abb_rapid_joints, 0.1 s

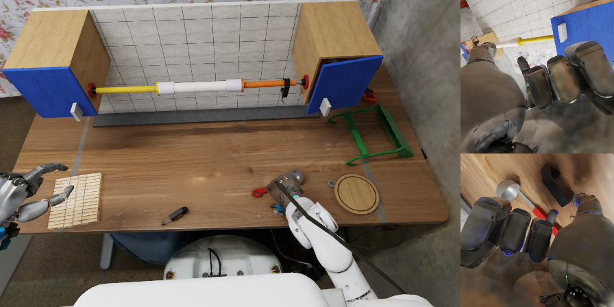R joints -88 -24 -7 -138 -95 9 53, 361 -195 34, 4 -31 -95, -100 -9 -1, 32, tips -46 -144 240, -43 -184 240, -19 -147 138, 2 -149 134, 22 -156 126. L joints 101 41 -37 -94 47 -61 44, 345 356 286, 63 -61 -48, 69 16 71, 35, tips -73 145 226, -73 191 227, -35 155 128, -17 158 123, 1 165 116. Camera 19 -17 903, 52 -2 -85, -5 -100 0
T_ROB_R: MoveAbsJ [-87.7,-23.8,-7.4,-138.1,-94.9,9.2,52.7], vmax, fine, tool0;
T_ROB_R: g_MoveTo 32.3;
T_ROB_R: Set_thumb [-46.3,-143.8,240.4];
T_ROB_R: Set_index [-42.5,-183.7,240.1];
T_ROB_R: Set_middle [-18.6,-147.3,138.3];
T_ROB_R: Set_ring [2.3,-149.5,133.8];
T_ROB_R: Set_little [22.3,-156.3,125.7];
T_ROB_L: MoveAbsJ [100.8,41.0,-36.9,-94.2,46.7,-60.5,44.4], vmax, fine, tool0;
T_ROB_L: g_MoveTo 35.3;
T_ROB_L: Set_thumb [-73.5,145.4,226.2];
T_ROB_L: Set_index [-72.9,190.5,226.8];
T_ROB_L: Set_middle [-35.3,155.4,127.6];
T_ROB_L: Set_ring [-16.7,158.1,123.4];
T_ROB_L: Set_little [1.5,164.8,116.4];

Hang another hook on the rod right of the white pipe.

T_ROB_R: MoveAbsJ [-88.0,-24.0,-7.4,-136.4,-95.2,9.0,51.2], vmax, fine, tool0;
T_ROB_R: g_MoveTo 34.7;
T_ROB_R: Set_thumb [-46.1,-144.1,240.3];
T_ROB_R: Set_index [-42.4,-183.3,240.0];
T_ROB_R: Set_ring [2.3,-149.6,133.7];
T_ROB_L: g_MoveTo 37.3;
T_ROB_L: Set_thumb [-73.4,145.8,226.1];
T_ROB_L: Set_index [-72.5,189.7,226.6];
T_ROB_L: Set_ring [-16.7,158.0,123.5];
